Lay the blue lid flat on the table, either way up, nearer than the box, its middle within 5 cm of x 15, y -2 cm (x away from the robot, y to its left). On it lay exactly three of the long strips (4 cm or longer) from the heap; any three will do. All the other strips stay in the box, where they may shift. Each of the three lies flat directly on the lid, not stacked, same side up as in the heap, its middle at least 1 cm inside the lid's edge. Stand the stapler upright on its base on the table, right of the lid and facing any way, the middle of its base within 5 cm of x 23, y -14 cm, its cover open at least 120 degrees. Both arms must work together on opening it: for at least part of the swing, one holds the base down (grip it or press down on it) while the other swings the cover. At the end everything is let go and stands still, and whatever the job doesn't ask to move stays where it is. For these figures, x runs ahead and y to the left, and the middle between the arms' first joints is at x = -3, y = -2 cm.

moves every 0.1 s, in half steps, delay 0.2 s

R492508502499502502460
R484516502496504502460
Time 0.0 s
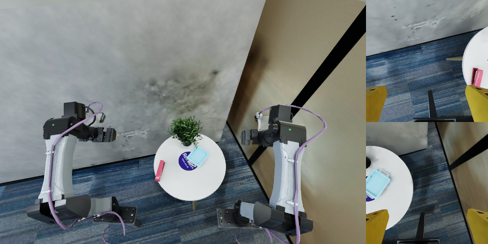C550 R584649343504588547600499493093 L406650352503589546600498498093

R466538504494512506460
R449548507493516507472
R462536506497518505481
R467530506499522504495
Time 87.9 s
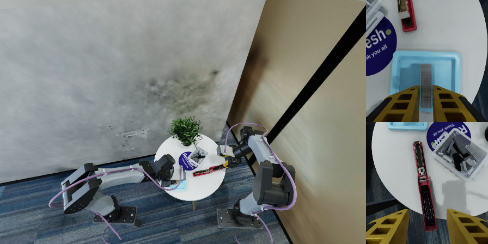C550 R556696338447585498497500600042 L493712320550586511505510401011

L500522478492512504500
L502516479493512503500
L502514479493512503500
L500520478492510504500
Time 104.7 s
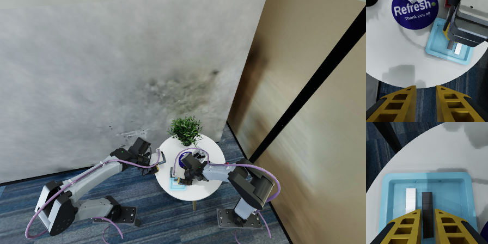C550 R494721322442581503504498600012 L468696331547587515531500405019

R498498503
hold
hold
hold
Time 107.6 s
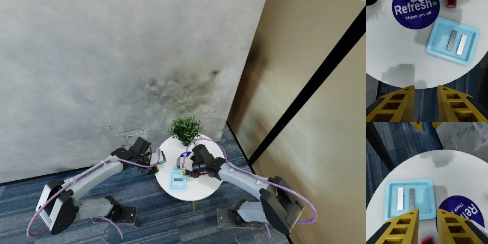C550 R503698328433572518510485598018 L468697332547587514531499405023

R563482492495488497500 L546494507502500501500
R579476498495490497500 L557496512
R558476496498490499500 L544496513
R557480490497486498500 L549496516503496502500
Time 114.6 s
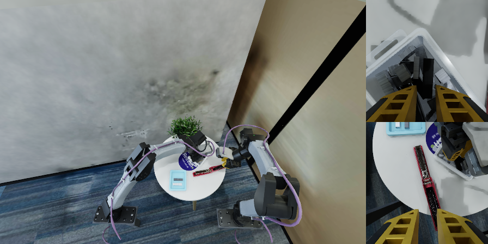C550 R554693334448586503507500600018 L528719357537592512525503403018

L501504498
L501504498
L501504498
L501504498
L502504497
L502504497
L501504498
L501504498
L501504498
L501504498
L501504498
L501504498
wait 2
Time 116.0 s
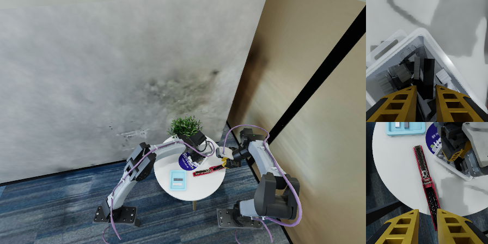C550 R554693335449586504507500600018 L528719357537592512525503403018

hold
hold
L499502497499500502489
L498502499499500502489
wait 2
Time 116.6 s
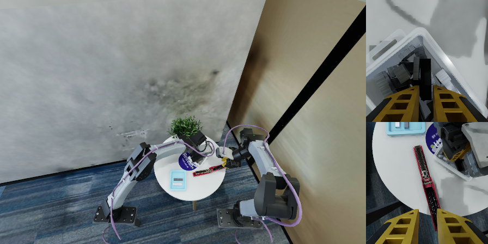C550 R554693335449586504507500600018 L529720357538592511525502403012

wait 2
L500486500503500499505
L502474501504500498500
L504448505507500493500
L506424506511500488500
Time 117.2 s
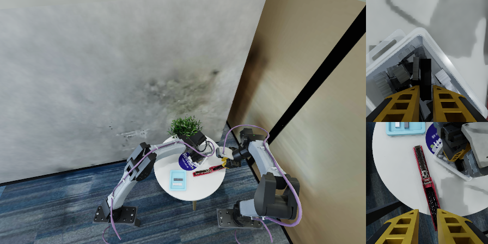C550 R554693335449586504507500600018 L529720357538592511525502403011

L507412507512500486500
L507400507513500485500
L507402507513498485500
L507404507513500485500
L506412506512500486500
L506422506511500488500
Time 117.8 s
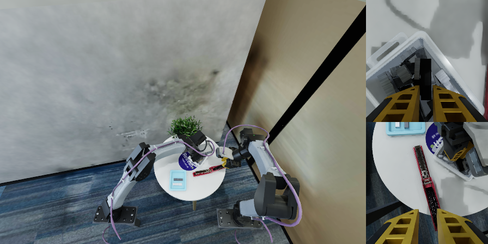C550 R554693335449586504507500600018 L529718357539591512525502403011

L504424505510500490500
L504424505510500490500
L504428505510500490500
L507440504508500491500
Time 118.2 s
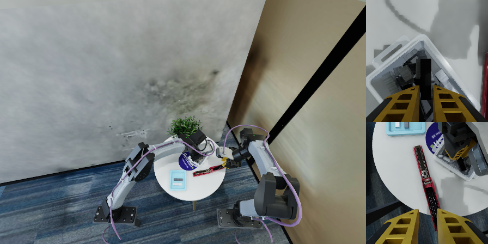C550 R554693335449586504507500600018 L529716357540591513525503403011

L504462505506500494500
L502488504
hold
L502504501
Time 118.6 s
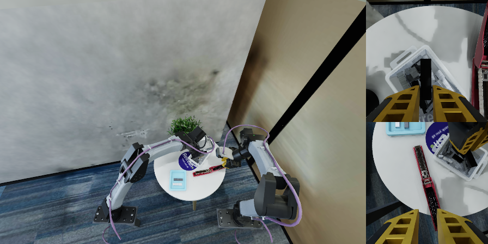C550 R554693335449586504507500600018 L530707358544588516525505403011

L502502504
L503502502
L503502502
L502504504
L503504502
L502504501
L502506501
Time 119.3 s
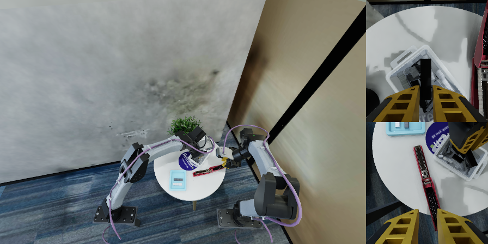C550 R554693335449586504507500600018 L530707358544588516525505403011

L500508500
L501508498
L497504493
L493498488
L479484471499504502500
L464468456498508503500
L449452439498510503500
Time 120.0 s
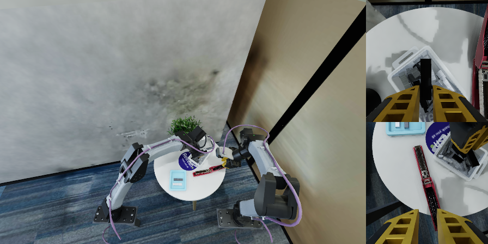C550 R554693335449586504507500600018 L529706358544588517526506403011

L446434430499514502500
L456440434498514499500
L446464434499516497500
L433492431501518498500
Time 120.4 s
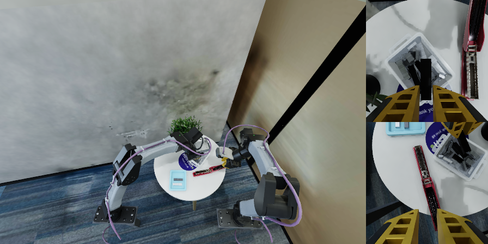C550 R554693335449586504507500600018 L523701352542589515523506403011

L439506440499518497500
L449502451504518491500
L455500460507520483500
L456504458507520483500
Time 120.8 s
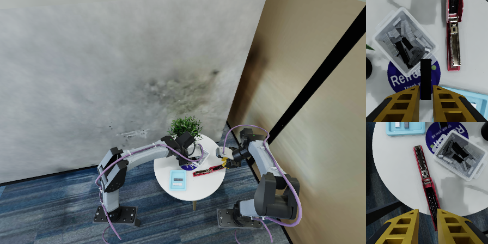C550 R554693335449586504507500600018 L511701342539591513515507401011

L451504462508520481500
L449504468509520480500
L454504471508518481500
L461518471502516487500
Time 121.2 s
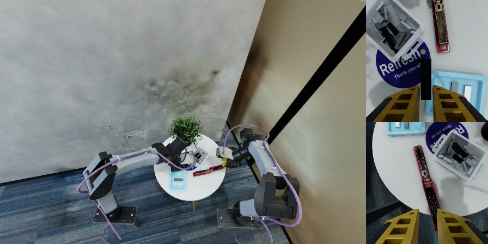C550 R554693335449586504507500600018 L502704336542590512508509401011

L474530475500514490500
L479532478497512493500
L485534483492508497500
L496530488492506497500
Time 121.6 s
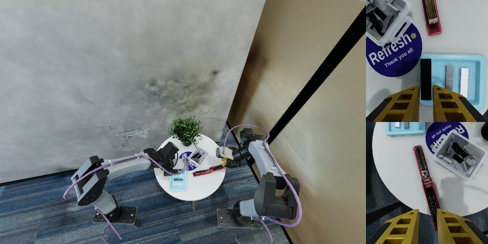C550 R554693335449586504507500600018 L494708332543590510502510401011

L498534489489504498500
L495544487487504501500
L491548484486502503500
L491540484487502501500
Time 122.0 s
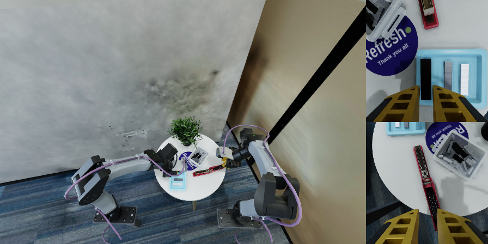C550 R554693335449586504507500600018 L493711331542590509500510400011

L491536484487502501500
L491536484487502501500
L491538484486502503500
L491540484486502503500
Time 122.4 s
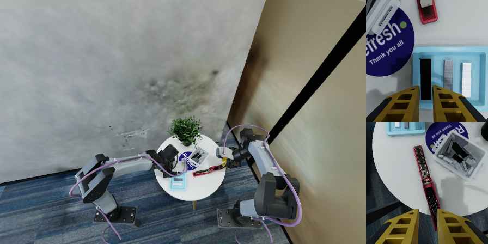C550 R554693335449586504507500600018 L493714331540591507500508400011

L491536484487502501500
L493528486490502500500
L495522487491500499500
L495520487491500499500
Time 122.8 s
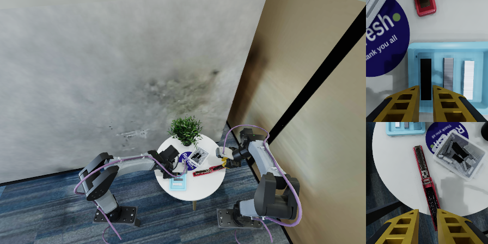C550 R554693335449586504507500600018 L492718330538592505499506400011

L495520487491500499500
L495520487491500499500
L495520487491500499500
L495520487491500499500
L495514489493500500500
L498506496
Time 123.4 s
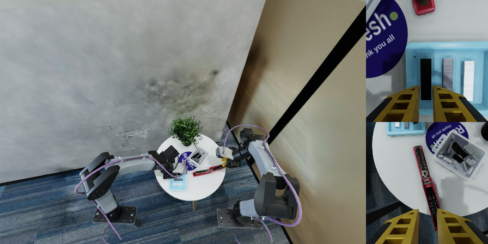C550 R554693335449586504507500600018 L492719330538592503499504400011

hold
hold
hold
hold
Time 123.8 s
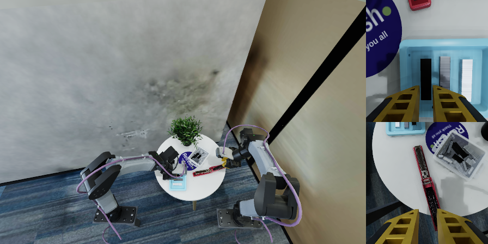C550 R554693335449586504507500600018 L492720329538592501499502400011

L498500499500500500514
L498500499500500500507
hold
hold
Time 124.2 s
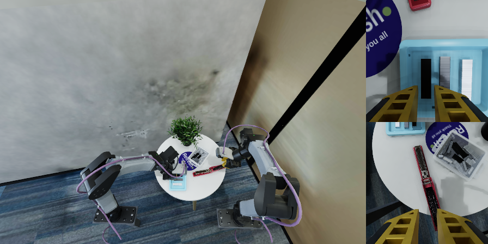C550 R554693335449586504507500600018 L492720329538592501499502400018

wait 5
L502486501502500497500
L503472502504500493500
L508440506513500485500
L512408511518500476500
L514374512524500468500
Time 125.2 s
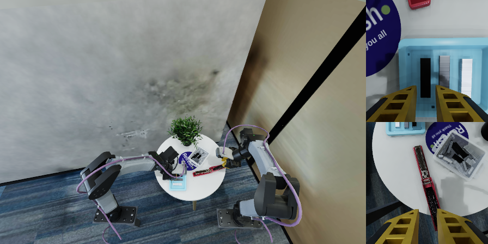C550 R554693335449586504507500600018 L492720329539592501499502400019

L511360512525498466500
L485376494505494482500
L460396478482488498500
L451422472471488507500
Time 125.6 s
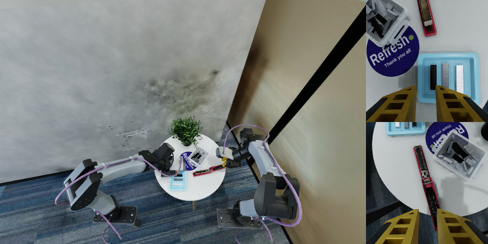C550 R554693335449586504507500600018 L493703330552585511500513401019

L455434470472488510500
L467456470478492507500
L478468475488496504500
L487472484493498500500
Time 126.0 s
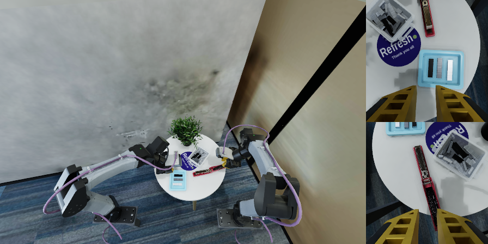C550 R554693335449586504507500600018 L488694329550586506506504400019

L494470491
L497468493
L501468496
L501470498
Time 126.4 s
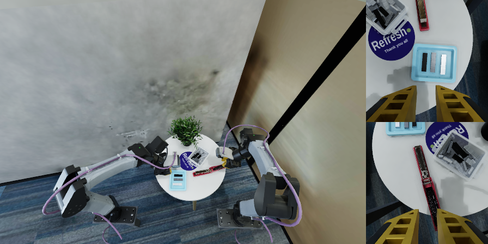C550 R554693335449586504507500600018 L486694327548588502506499400018

L503478499
L501492498
hold
hold
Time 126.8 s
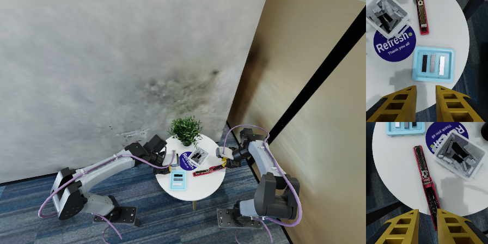C550 R554693335449586504507500600018 L486690327550587503507500400018

hold
hold
hold
hold
